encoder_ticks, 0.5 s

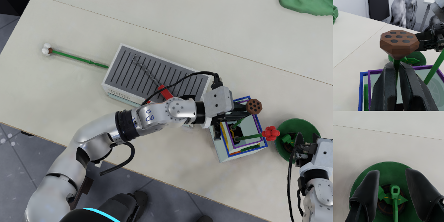R joints -53 -75 62 24 85 0 16, 405 -268 94, 86 28 -43, 31 -95 0, 31. L joints -68 23 -45 18 -52 23 -10, 375 -109 159, 50 -85 -19, -86 -51 6, 6. Camera 135 -28 827, 24 11 -96, 44 -90 0
1442,1199,2748,2319,3010,2050,2229,31,1270,2308,1541,2255,1462,2312,1929,6

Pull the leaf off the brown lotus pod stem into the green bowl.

1442,1199,2748,2319,3010,2050,2229,32,1281,2303,1534,2267,1473,2292,1922,0
